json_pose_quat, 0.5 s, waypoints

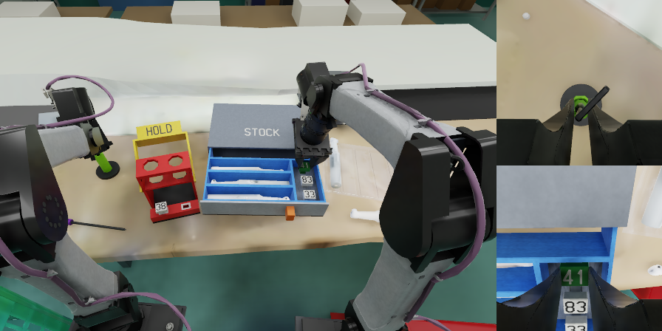R 365 -131 127, 32 2 -95, 6 -100 0, 26. L 387 437 108, 60 56 -57, 68 -73 0, 13. Camera -69 -6 628, 64 3 -77, 7 -100 2
{"right": {"position": [0.365, -0.131, 0.127], "rotation": [0.003, -0.986, -0.030, -0.162], "gripper": 0.026}, "left": {"position": [0.387, 0.437, 0.108], "rotation": [0.170, -0.826, -0.323, -0.430], "gripper": 0.013}}

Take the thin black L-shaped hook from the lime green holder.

{"right": {"gripper": 0.000}, "left": {"position": [0.384, 0.437, 0.133], "rotation": [0.170, -0.822, -0.327, -0.434], "gripper": 0.000}}
